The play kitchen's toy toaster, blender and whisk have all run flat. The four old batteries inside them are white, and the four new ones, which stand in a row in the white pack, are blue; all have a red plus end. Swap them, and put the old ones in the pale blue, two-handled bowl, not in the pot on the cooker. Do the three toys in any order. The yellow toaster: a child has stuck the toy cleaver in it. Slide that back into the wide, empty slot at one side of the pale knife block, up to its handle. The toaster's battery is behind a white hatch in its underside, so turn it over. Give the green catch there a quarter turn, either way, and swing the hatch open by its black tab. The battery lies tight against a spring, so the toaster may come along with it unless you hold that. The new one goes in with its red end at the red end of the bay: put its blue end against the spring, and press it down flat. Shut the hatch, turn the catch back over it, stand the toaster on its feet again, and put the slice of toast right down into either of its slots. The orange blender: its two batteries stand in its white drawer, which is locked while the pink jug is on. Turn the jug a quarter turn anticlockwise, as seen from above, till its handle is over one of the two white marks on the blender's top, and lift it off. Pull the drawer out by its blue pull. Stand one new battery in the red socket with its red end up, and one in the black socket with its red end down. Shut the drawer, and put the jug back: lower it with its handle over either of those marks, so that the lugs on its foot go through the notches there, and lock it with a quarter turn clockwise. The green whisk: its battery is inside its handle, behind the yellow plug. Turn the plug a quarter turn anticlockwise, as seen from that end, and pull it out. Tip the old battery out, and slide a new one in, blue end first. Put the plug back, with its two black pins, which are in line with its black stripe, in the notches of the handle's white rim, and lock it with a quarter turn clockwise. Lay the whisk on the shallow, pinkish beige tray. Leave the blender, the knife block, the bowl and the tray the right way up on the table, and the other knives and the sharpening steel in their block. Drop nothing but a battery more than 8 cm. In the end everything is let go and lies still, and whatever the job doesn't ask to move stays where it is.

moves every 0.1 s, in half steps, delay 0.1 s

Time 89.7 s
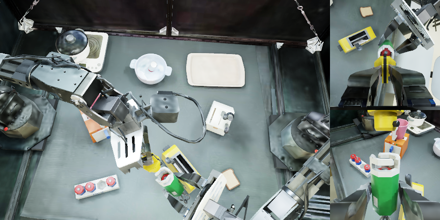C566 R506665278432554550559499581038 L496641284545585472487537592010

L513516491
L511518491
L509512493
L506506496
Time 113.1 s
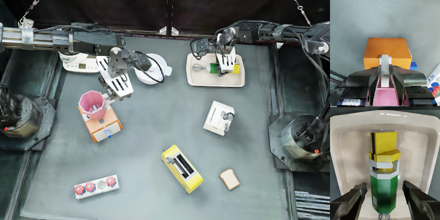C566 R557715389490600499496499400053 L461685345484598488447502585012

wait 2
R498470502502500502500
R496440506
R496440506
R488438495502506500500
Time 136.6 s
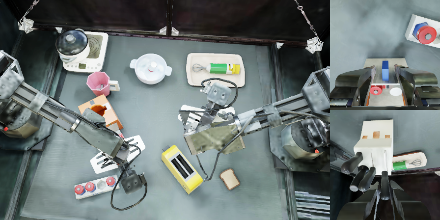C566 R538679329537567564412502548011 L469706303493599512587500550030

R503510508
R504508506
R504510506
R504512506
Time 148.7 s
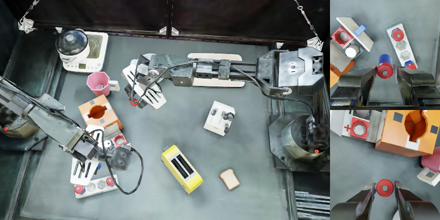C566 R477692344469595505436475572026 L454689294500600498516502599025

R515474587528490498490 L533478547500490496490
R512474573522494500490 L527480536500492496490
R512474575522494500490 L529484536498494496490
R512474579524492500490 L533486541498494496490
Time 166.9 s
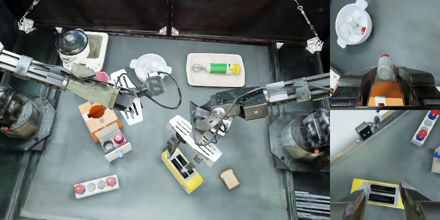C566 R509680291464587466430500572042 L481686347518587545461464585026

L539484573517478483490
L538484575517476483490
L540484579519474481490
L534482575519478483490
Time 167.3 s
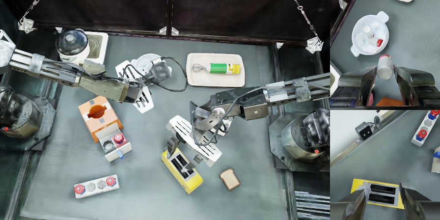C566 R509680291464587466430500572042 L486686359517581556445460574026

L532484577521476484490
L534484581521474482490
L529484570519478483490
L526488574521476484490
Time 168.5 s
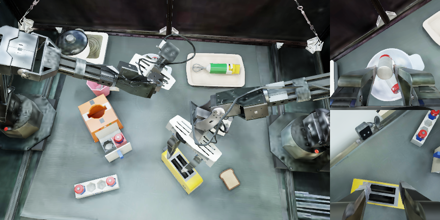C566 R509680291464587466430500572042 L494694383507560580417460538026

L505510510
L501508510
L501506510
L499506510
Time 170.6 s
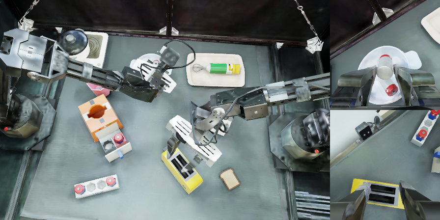C566 R509680291464587466430500572042 L495699384508558581416460537026

hold
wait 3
R470508500 L500500502500500500514
R442514500500502498500 L500500502500500500514
R420516498 L500500502500500500512
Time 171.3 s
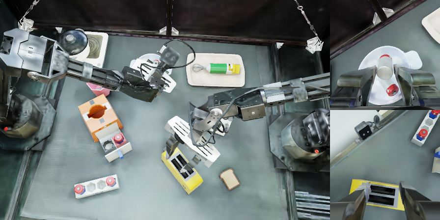C566 R505682291466587466430501572042 L494700385506559581416460536037

R440506497 L507494492
R438508499 L509494485
R430510499 L507494488
R418514500502502502500 L507494488
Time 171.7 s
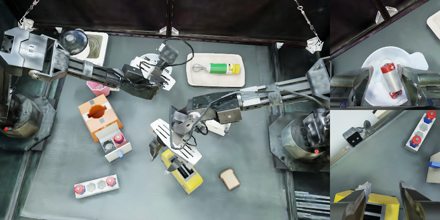C566 R496685290466588466430501572042 L494700386506559581416460535038

R440506501 L507494490
R440508499 L504494494
R430510497 L502496498
R418516498500504504500 L502494500
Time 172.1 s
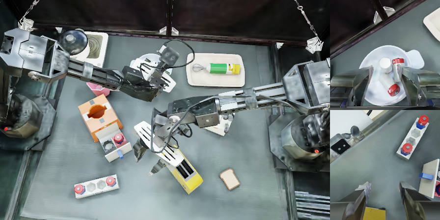C566 R485689290466588467431501572042 L494700385507559581416460536038

R442508498 L502494502
R442510496 L500496502
R434514493
R432518491500502506500
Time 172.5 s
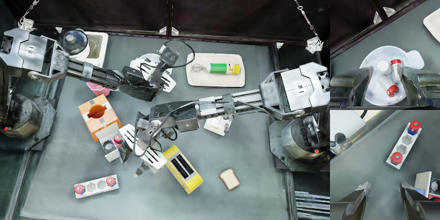C566 R473695290466588467432501573042 L494700385507558581416460537038

R444510492500502506500
R459510489500502506500
R469508486
R477508486
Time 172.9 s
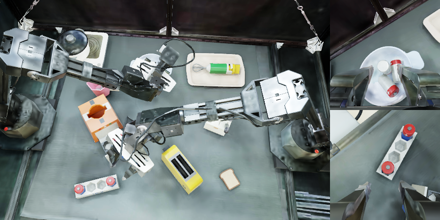C566 R466700289465588467432500574042 L495699385507558581416460537038

R479502486
R483498487
R483496491
R483494491
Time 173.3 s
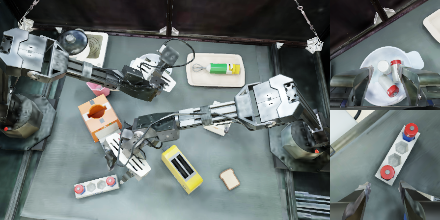C566 R465704287465588467432500574042 L495699385507558581416460537038

R485492489
R485492489
R487490491
R488484495
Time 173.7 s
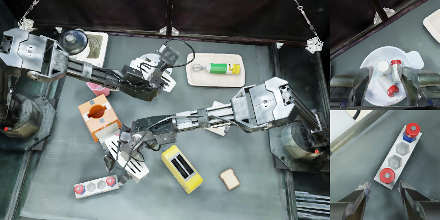C566 R463707286465588467432500574042 L495699385507558581416460537038

R490480497
R490478497
R490478497
R492482497
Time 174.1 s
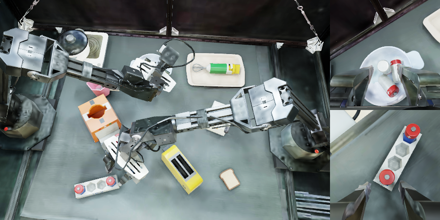C566 R463706286464588468433500574042 L494699385507558581416460537038

R496486496
R496486498
R498490500
R498490500
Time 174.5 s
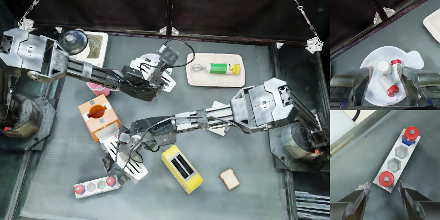C566 R462705286464587468433500574042 L494699385507558581416460537038

R498490500
R498490500
R500494500
hold
hold
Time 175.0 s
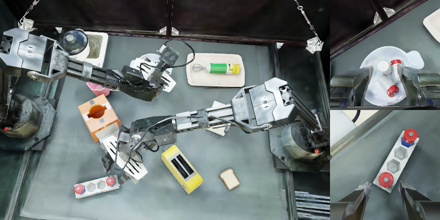C566 R462704286463587467433499574042 L494699385507558581416460537038

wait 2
R496510496
R494516494
R492522493500498498500
R494532494
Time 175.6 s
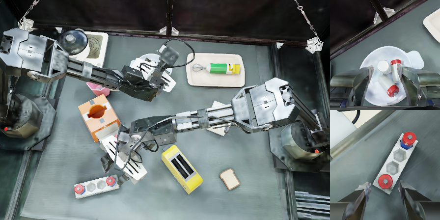C566 R461703285462587467433498574042 L494699385507558581416460537038

R496538494500498494500
R496536496500500494500
R496538496502500494500
R498532496
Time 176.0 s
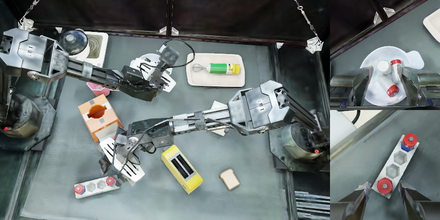C566 R460706284463587467432498573042 L494699385507558581416460537038

R502528498
R502524500
R502522502
R504524500
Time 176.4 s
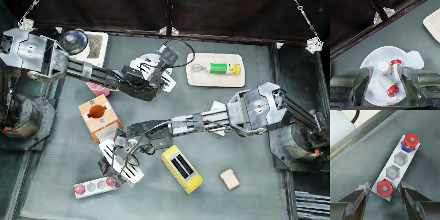C566 R459706283463587468432498573042 L494699385507558581416460537038

R504522502
R502518502
R502512500
R502506500
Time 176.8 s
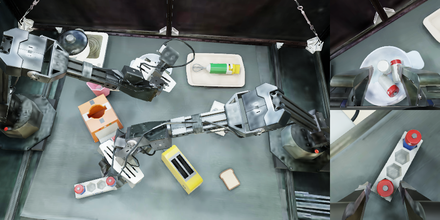C566 R460709284464588468432499573042 L494699385507558581416460537038

hold
hold
hold
R500500500500500500460
R500502500500500500460
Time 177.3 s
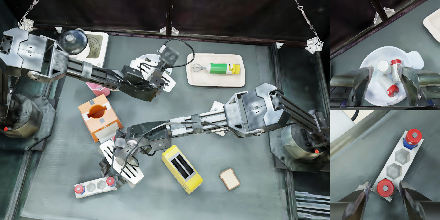C566 R460709284464588468432499573028 L494699385507558581416460537038

R500502500500500500472
R500502500500500498475
R500502500500500498475
R500502500500500500475
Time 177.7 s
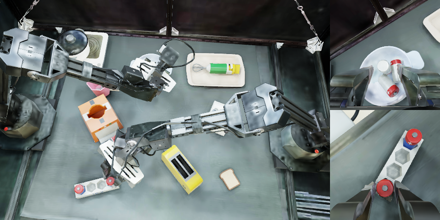C566 R460709284465588468432499573026 L494699385507558581416460537038

hold
hold
hold
hold
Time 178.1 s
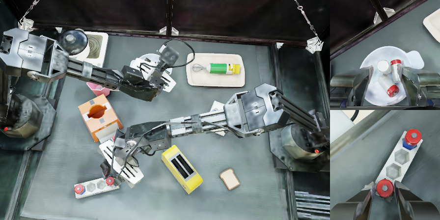C566 R459709284464588468432499574026 L494699385507558581416460537038

R500470500
R498440500498500502490
R496412500500500506490
R490420501499500508490
R489410509497498512490
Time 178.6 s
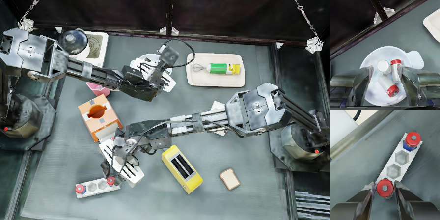C566 R460705283466588468432501573026 L494699385507558581416460537038

R491404519495498514490
R502400522486492525490
R512404525479488533490
R520424522477490532490 L506470498500500496500
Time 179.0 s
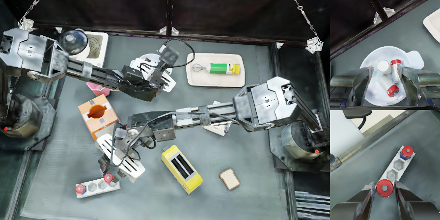C566 R461693284461584461428498569026 L494699385507558581416460537038

R525436514480492529490 L508440501500500494500
R526442506480492527490 L512416501501500492500
R536434503480492531490 L491418487501510484500
R544426505477492536490 L466428473502520478500
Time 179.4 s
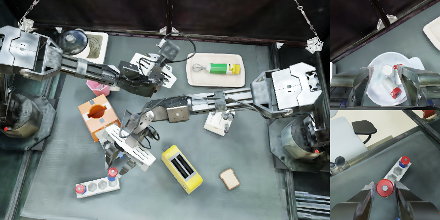C566 R466683285451569448423492563026 L494689385510558581415463537038

R547424514477496536490 L453446452502526476500
R547426520479498535490 L450464440502526480500
R541436519482500529490 L456476441501522484500
R539440521484502529490 L465478437503522484500
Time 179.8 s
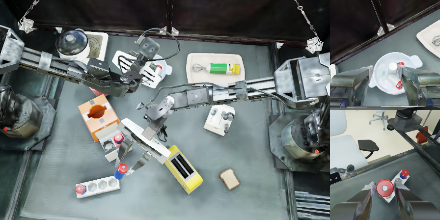C566 R474674286441554439422484561026 L487682378527555579416474547038

R540442523486502529490 L471476432503520482500
R542442527486502529490 L474474426503522482500
R540444531486502529490 L478472422503522482500
R538446533486502529490 L480472424502522480500
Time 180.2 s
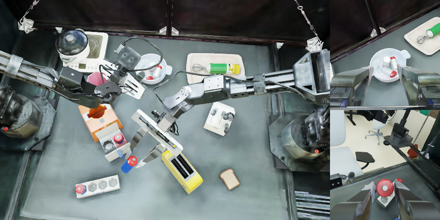C566 R482664290433537436426473562026 L481675364545549575419486557038

R535448535486502531490 L482474424504522480500
R533454541486504531490 L482474424504522480500
R533458543485504533490 L484474421504524480500
R529462540486504531490 L487478429503522482500
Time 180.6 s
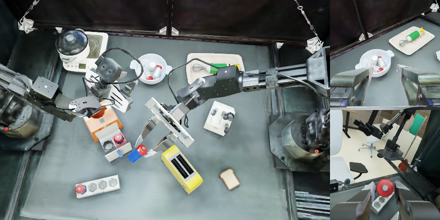C566 R487657295428521434431465564026 L478670353559542569425497566038

R527466544484506531490 L489480429504522480500
R526468548483506533490 L490478425504522478500
R525474546486506529490 L493482433505520482500
R520482550484508529490 L493482429506520480500
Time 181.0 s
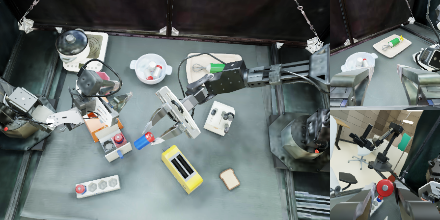C566 R493651303424500435442457569026 L476664338574531559435509576038

R518494554483508533490 L493482427506522478500
R513498545484506527490 L495486437506520480500
R504506550482508529490 L497484436506522478500
R498514554481508533490 L497482432504524474500
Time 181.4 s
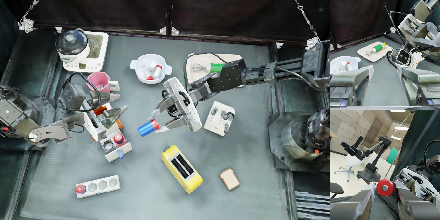C566 R495649309423484438451453574026 L475660329583521552445517582038

R499512544484506525490 L498488444505520482500
R490510549484508529490 L504492448506520480500
R484506553485508533490 L511492457506518478500
R486506547488508529490 L509496461507516483500
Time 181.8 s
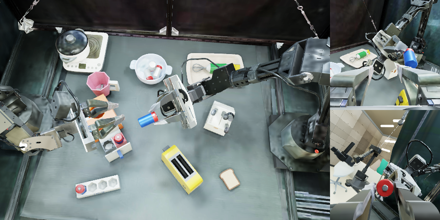C566 R495652316425466443461453579026 L475656320591508542458526587038

R494500532493506517490 L518504477509510491500
R496496520497504510490 L525510494508506497500
R499496512500502506490 L528512504506504500500
R499498510 L527512508
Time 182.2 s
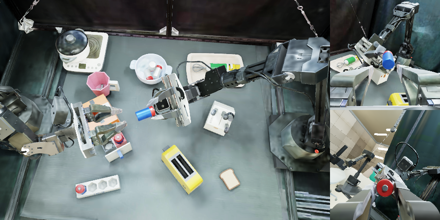C566 R493653320427458446466453582026 L478654316594500535466528590038

R499498510 L524510506
R499496510 L522508504
R499498508 L524506504
R500498506 L524506504504500500500
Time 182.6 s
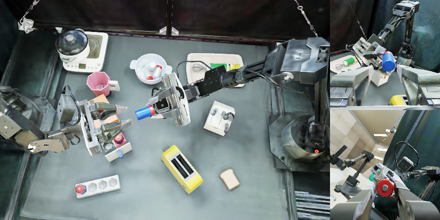C566 R493653320427457446467453582026 L481655317594500535467527590038

L520506504
L514504499
L510504499
L508506499
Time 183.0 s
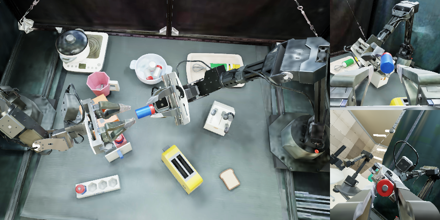C566 R493653321427457447468453582026 L483655318594500534467527591038

L508508499
L508508499
L506504500
hold
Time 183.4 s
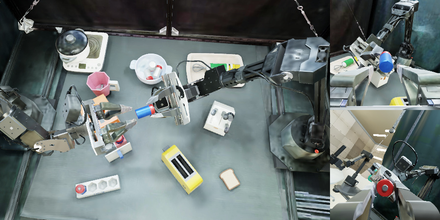C566 R493653321427457447468453582026 L484656318594500534467526591038

hold
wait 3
L508500503
L514502505
L517502507498500498500
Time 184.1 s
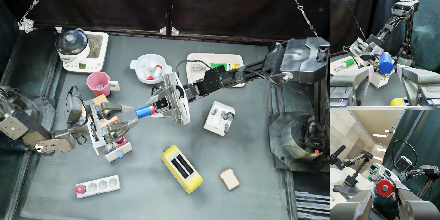C566 R493653321427457447468453582026 L485656318594500535467525591038

L518502505
L518502505
L516500505
L514502505
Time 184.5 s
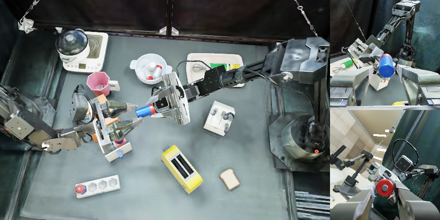C566 R493653321427457447468453582026 L488656319594499535467526591038

L508500501
hold
hold
hold
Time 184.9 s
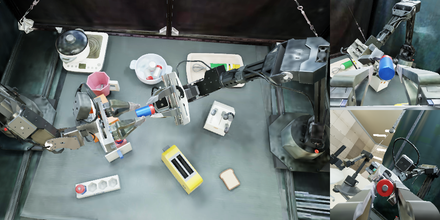C566 R493653321427457447468453582026 L489656320594499535467526591038

L500502500500500500462
L502502500500500500462
L500500502500500500476
L500502500500500500476
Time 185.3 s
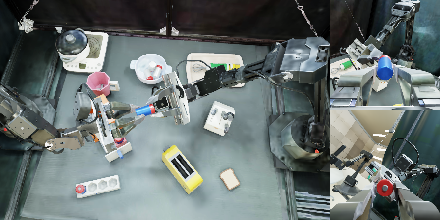C566 R493653321427457447468453582026 L489656320594499535467526591025

L500502500500500500476
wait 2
R502500500500500500514
R502500500498500500513
R502500500498500500511
hold
R521516514 L494510502493496508490
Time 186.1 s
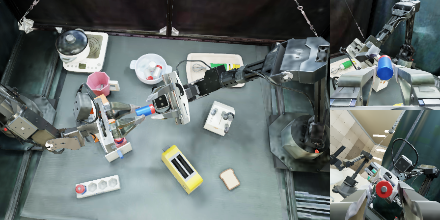C566 R493652321428456447468453582037 L489656319594499535467526591025

R544534527500500496500 L488520499487492515490
R540532525 L490514497489492513490
R533508517513496489523 L487512491487492513490
R532488498527490484523 L485514489483492517490
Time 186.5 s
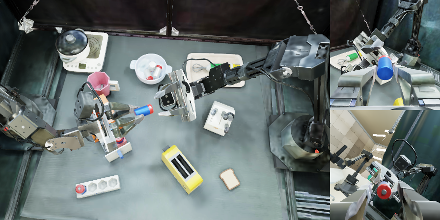C566 R499655325427457446468452582042 L488660321591508540460529587025

R535476489538486481513 L481520489480490521490
R535476487542488481500 L481522489478490520490
R528482478542486481500 L479522486478490520490
R522482472542486481500 L479520486478488520490
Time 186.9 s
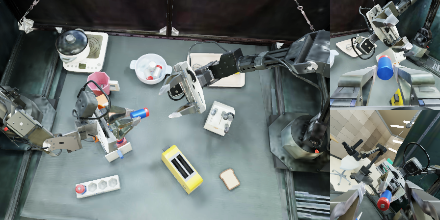C566 R504651322429481432454439565059 L484665321586526545449533579025

R515490463542486481500 L479518486478490520490
R509494459543486483500 L479520486478490522490
R503504460542486481500 L477520484478490522490
R499510460542486481500 L477520484476490522490
